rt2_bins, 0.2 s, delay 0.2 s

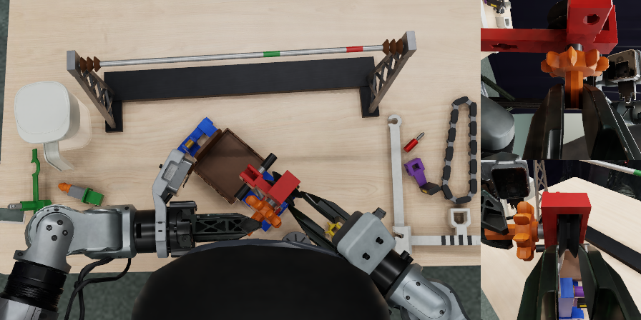R 173 -50 200, 63 73 -26, 75 -66 -2, 14. L 148 8 200, 7 -100 -2, 0 -2 100, 13. Camera 109 20 821, 18 0 -98, 2 -100 0

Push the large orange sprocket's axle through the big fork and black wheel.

0 128 128 128 128 128 128 255 129 127 128 128 128 128 255
